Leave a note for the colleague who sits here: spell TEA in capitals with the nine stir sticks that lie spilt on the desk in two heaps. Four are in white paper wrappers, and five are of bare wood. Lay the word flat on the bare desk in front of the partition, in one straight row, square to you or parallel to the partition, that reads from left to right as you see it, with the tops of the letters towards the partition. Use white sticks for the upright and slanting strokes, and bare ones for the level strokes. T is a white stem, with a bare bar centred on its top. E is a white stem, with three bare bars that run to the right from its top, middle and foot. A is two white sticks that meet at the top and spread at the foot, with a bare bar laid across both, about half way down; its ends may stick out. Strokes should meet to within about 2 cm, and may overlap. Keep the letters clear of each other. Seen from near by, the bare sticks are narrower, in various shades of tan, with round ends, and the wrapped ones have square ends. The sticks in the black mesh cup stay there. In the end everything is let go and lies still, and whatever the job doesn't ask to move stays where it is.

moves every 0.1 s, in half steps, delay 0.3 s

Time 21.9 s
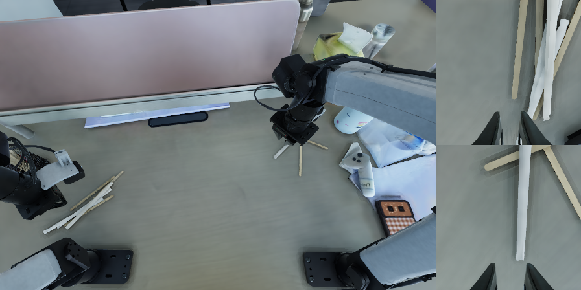C563 R547623317504600503569500428021 L399626274500600497573498432015

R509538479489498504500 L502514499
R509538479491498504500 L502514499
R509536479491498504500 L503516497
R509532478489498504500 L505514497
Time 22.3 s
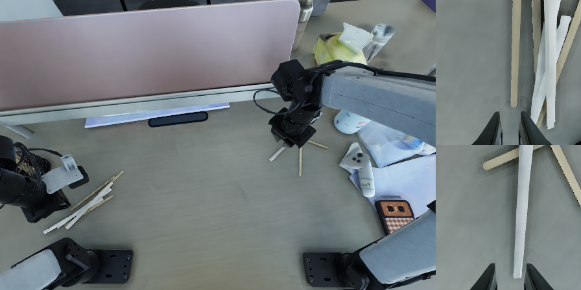C563 R547627317503600502569500428021 L399629274499600498571500429015

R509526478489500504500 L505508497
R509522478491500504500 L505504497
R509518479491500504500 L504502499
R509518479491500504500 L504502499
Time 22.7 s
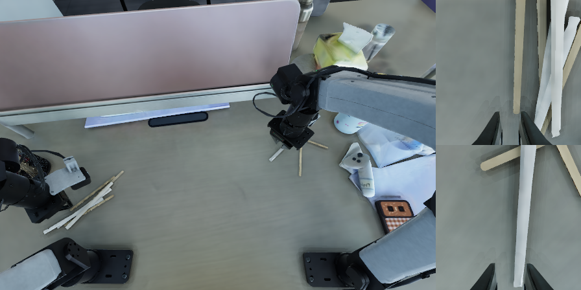C563 R547629317503600502569500428021 L399631274499600499571500429015

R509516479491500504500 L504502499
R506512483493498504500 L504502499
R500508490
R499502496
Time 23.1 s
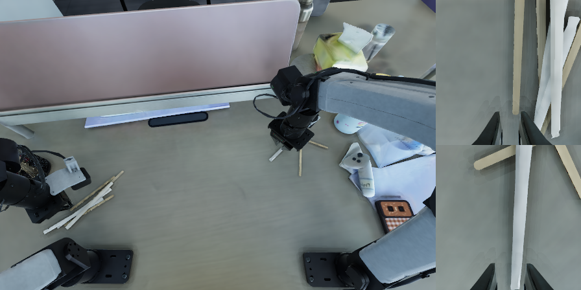C563 R548630316502600500569498427021 L399631274499600499571500429015

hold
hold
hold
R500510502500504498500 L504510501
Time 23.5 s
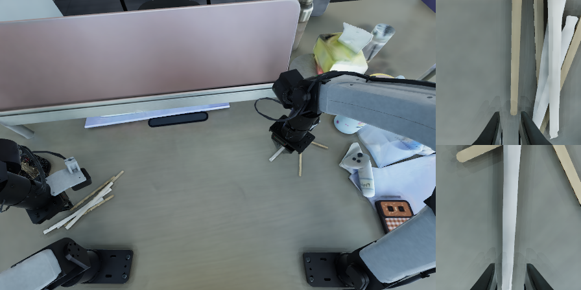C563 R548631314501600498570498428021 L399632273499600498571500429015

R497518503500508498500 L506518499500502498500
R498522501500508498500 L509520498
R499524496499508498500 L507518497
R499522496499506498500 L506516499
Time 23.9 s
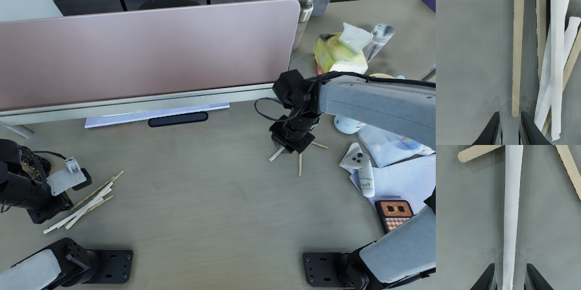C563 R548632315500600499570499428021 L399633274498600499571500429015

R499522496499506498500 L504516499
R499522498 L504516499
R499522496 L504516501
R499516498 L506512501
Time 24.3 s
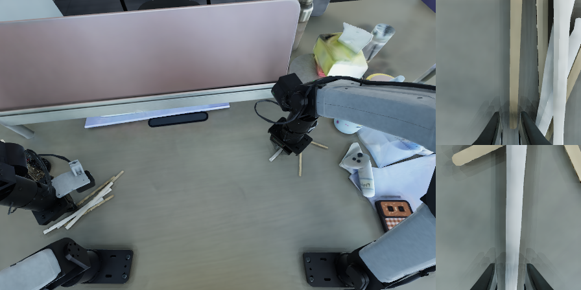C563 R548635315500600499569500427021 L399636273499600499571500429015

R499510496 L506510499
R499510496 L506512499
R499510496 L506512499
R499510496 L506510499
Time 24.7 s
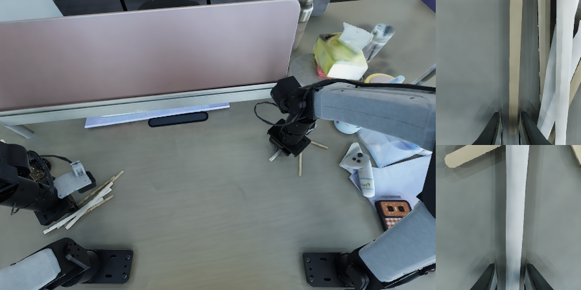C563 R548637315500600499568499427021 L399637273499600499571500429015

R499510496 L506512499
R499510496 L504510499
R499510496 L506510499
R499510496 L506510499
R499510496497502497485 L504510499499502498484
R499510496497502497485 L504510499499502498484
R499510496499502498495 L504512499
R499510496 L504510499
R499510496 L504510499
R499510496 L504510499
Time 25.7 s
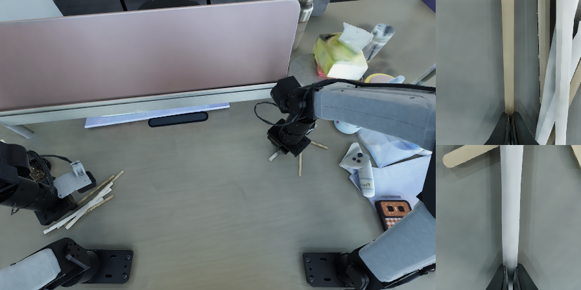C563 R548637315500600499568499427007 L399637273499600499570500429004

R498484501 L501486504
R494460509 L497460512
R493438513500502498493 L494438515
R487422528508502502493 L488424526507502504496
R488440524510502502493 L488444524509502506496
R488454524512502503493 L491464522511500507496
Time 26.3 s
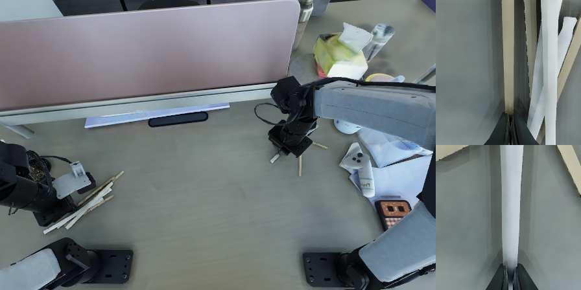C563 R548634314502600495568495427007 L400633272501600495570495429004

R492464519510502502494 L494478517507500504496
R492464519510502502494 L492480515505500503496
R491466521512502503493 L492480515505500503496
R489466520512502503494 L492480515505500503496
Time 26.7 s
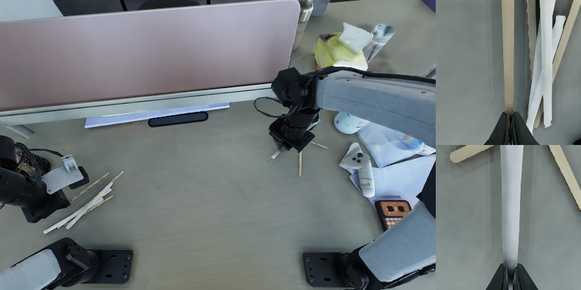C563 R548631314502600494568494427007 L400629273500600496570497429004

R492472517510502502493 L495484513505500503496
R496480509506504501493 L498490508
R499490504 L499494504
hold
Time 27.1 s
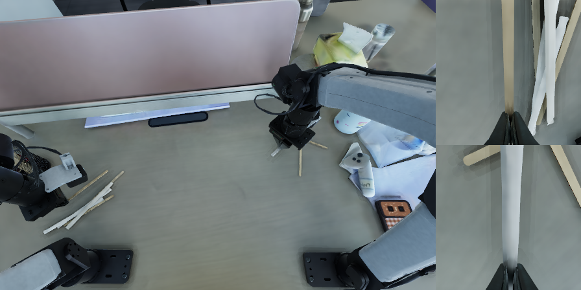C563 R547628316501600497568498427007 L399627275500600498570499428004

hold
hold
hold
R495502486500484500493 L517500524500514500496
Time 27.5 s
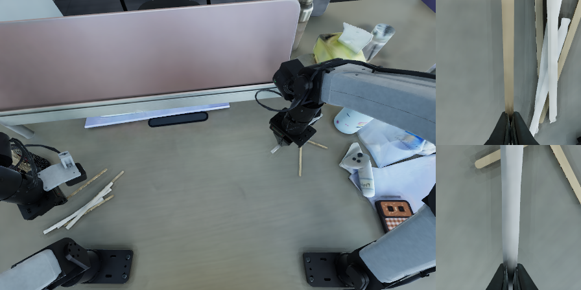C563 R547626317500600498567499425007 L399626275499600499570500428004

R492502473500468500493 L532502549500530500496
R489504460500456498493 L543504563498540500496
R488512446497446497493 L545508564496540499496
R490520444495444497493 L543508570498540500496
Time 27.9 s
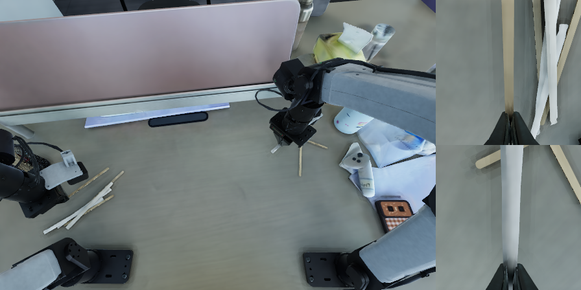C563 R547625317500600500569500427007 L402625279499600500563501423004

R492520447497442497493 L541508569500540500496
R492520447497442497493 L541512569498542500496
R490520444497442497493 L544514568498546500496
R492520447497442497493 L543518570498548500496
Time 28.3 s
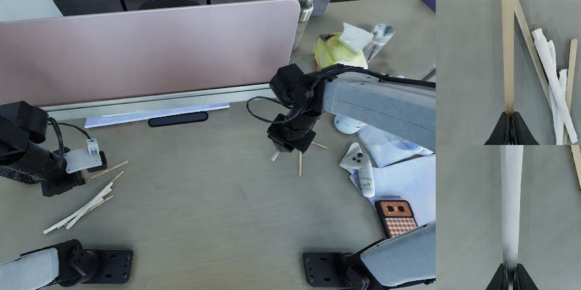C563 R544625310500600500584500446007 L410625291499600500544500410004

R492522445497442497493 L543520570498548500496
R492522447497442497493 L542528567498548500496
R492524445497440495493 L542536565496548499496
R492524447495440495493 L529550544496536499496
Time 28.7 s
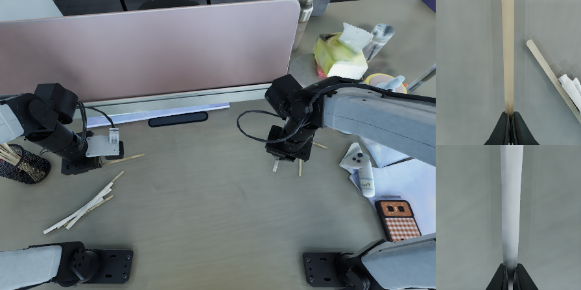C563 R542625303500600500595500470007 L418626303498600500521500402004

R494526445495442495493 L517560524496526499496
R496528448497442495493 L505552503494516501496
R496530446497442495493 L504546493492510500496
R496534446497442495493 L501534486492508500516
